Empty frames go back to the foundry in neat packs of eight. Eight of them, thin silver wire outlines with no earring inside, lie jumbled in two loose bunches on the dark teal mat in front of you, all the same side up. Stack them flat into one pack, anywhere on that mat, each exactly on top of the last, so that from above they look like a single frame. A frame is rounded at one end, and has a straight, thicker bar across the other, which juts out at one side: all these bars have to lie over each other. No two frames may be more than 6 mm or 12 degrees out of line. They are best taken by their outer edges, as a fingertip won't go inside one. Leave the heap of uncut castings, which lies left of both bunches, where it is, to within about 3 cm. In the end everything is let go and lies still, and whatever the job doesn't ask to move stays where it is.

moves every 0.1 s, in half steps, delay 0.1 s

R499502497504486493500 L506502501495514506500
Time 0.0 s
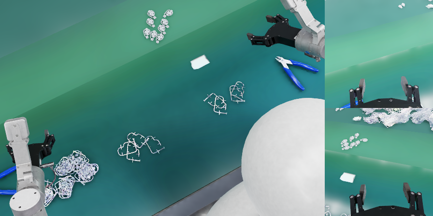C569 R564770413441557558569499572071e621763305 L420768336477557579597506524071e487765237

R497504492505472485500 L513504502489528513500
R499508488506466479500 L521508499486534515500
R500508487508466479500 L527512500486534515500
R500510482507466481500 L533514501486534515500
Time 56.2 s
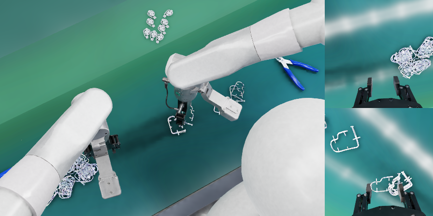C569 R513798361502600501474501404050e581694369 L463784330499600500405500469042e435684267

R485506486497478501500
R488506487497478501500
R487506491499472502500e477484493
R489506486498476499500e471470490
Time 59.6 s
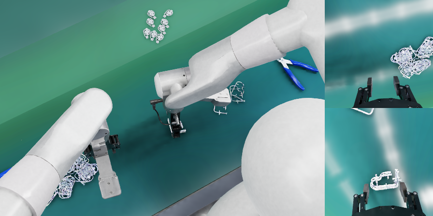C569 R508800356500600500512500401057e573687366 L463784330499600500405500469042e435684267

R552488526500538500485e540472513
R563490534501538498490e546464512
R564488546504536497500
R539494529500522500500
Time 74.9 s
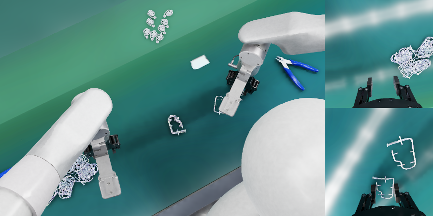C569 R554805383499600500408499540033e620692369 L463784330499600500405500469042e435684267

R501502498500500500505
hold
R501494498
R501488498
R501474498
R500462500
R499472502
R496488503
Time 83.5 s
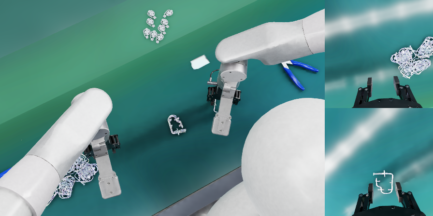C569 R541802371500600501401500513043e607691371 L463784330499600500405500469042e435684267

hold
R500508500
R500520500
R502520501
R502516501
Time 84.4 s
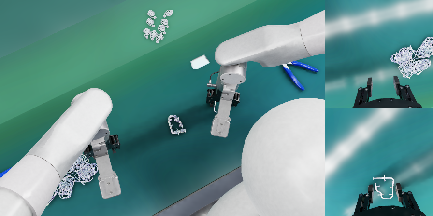C569 R541806371500600500401500514039e606693371 L463784330499600500405500469042e435684267

R502502501500500500490
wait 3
R502502501500500500506
hold
R502494501
R502486501
R500472500
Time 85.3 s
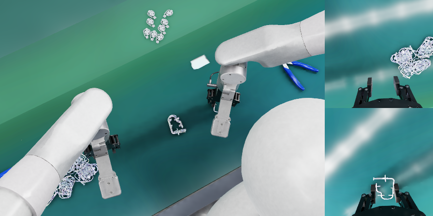C569 R541805371500600500401500514033e607692371 L463784330499600500405500469042e435684267

R497462501
R495472502
R496486500
R496494498
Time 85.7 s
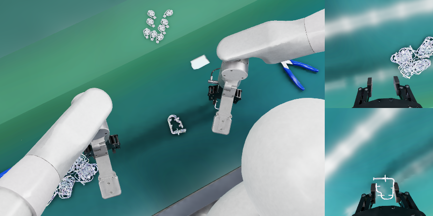C569 R541801371500600501401500514033e608690371 L463784330499600500405500469042e435684267

R498494499
R498494499
R498496499
R496498498
hold
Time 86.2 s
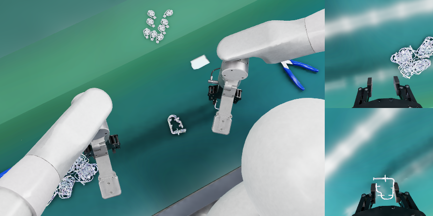C569 R541800371500600500401500513033e607690371 L463784330499600500405500469042e435684267

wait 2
R493494496500494500500
R486488493500488500500
R465484485500486500500
R449484477500488500500
R442488473500486500500
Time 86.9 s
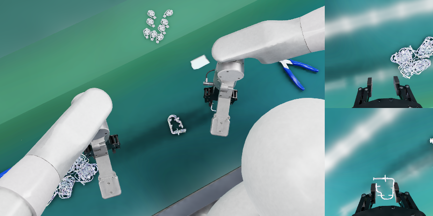C569 R535798368500600500400500506033e603689371 L463784330499600500405500469042e435684267

R444492474500486500500
R448498474500488500500
R450500475500488500500
R456500476500486500500
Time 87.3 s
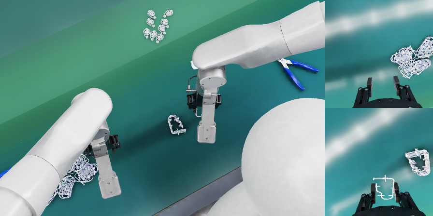C569 R523796362500600500400500495033e593689371 L463784330499600500405500469042e435684267

R458500477500486500500
R461504480500488500500
R462506481500488500500
R468508484500486500500
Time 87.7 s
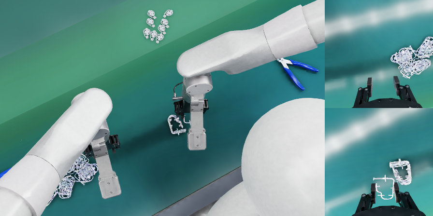C569 R516797359500600500401500488033e586690370 L463784330499600500405500469042e435684267

R471508486500486500500
R482506491500494500500
R486506493500494500500
R486508493500492500500e477494493
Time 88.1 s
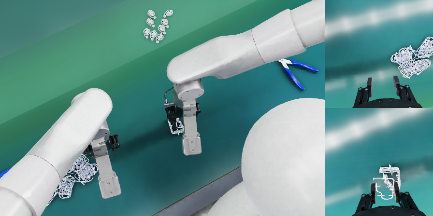C569 R512798356500600499402499480033e580691369 L463784330499600500405500469042e435684267

R487506494500492500500e477492493
R491506500503492499500
R491508500500492500500
R491510496500492500500
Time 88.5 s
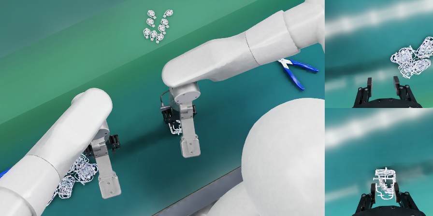C569 R510799355500600500403500475033e578690368 L463784330499600500405500469042e435684267

R495512497500490500500
R496512498500488500500
R499510502500494500500
R500508500
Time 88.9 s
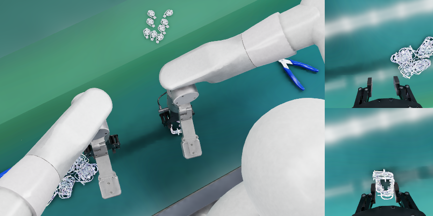C569 R509800355500600500405499469033e576691368 L463784330499600500405500469042e435684267

R502506501
R502504501
hold
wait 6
R500500500500500500514
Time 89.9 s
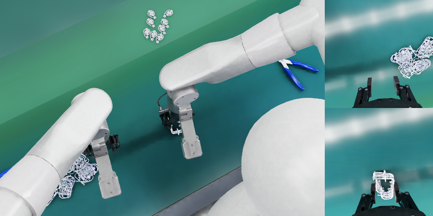C569 R509801355500600500405500469033e576691368 L463784330499600500405500469042e435684267

R500498500500500500510
R500496500500500500506
R500492500
R500476500
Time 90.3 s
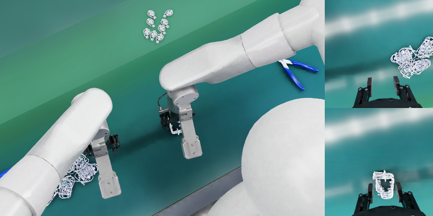C569 R509800355500600500405500469043e577690368 L463784330499600500405500469042e435684267

R498462499
R501444503
R504432504
R507432508
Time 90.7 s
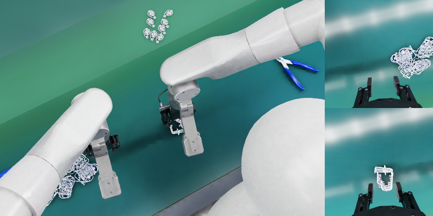C569 R510791355500600499405500469043e579686368 L463784330499600500405500469042e435684267

R509438509
R506462505
R501484503e500480496
R501496498e496488496
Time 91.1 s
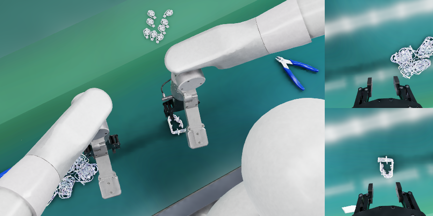C569 R511784356500600499405499469043e582681368 L463784330499600500405500469042e435684267

hold
hold
hold
hold
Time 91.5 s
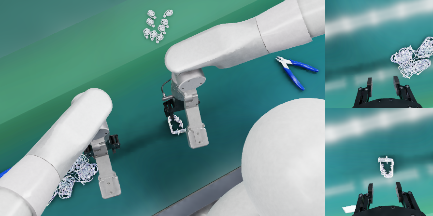C569 R511784356500600500405499469043e582680368 L463784330499600500405500469042e435684267

hold
hold
hold
hold
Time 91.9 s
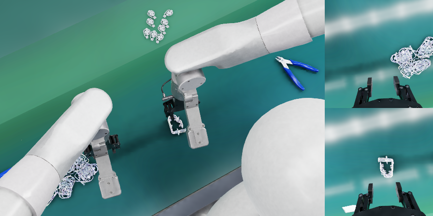C569 R511783356500600500405500469043e582680368 L463784330499600500405500469042e435684267

hold
hold
hold
hold
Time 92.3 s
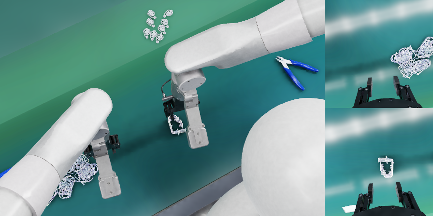C569 R511783356500600500405500469043e582680368 L463784330499600500405500469042e435684267

hold
hold
hold
hold
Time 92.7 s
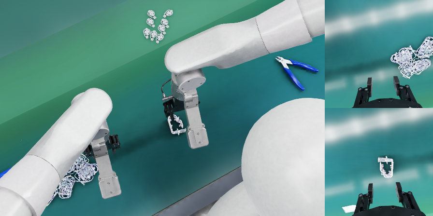C569 R511783356500600500405500469043e582680368 L463784330499600500405500469042e435684267

done
